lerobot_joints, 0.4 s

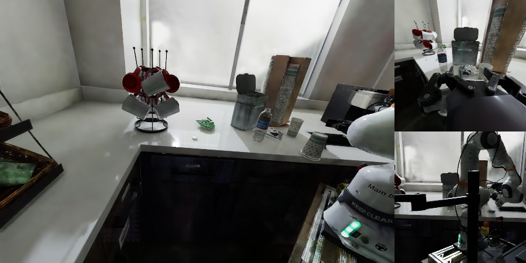R joints -78 -4 -24 -155 74 90 29, 344 196 171, -4 99 -11, 100 4 -3, 88. Camera -655 160 392, 68 60 -42, 70 -71 11
{"j1.pos": -77.8, "j2.pos": -4.1, "j3.pos": -23.8, "j4.pos": -154.8, "j5.pos": 73.8, "j6.pos": 90.1, "j7.pos": 29.2, "grip.pos": 100}

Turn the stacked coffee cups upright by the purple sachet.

{"j1.pos": -82.0, "j2.pos": 2.0, "j3.pos": -28.0, "j4.pos": -155.9, "j5.pos": 63.5, "j6.pos": 84.6, "j7.pos": 20.6, "grip.pos": 100}
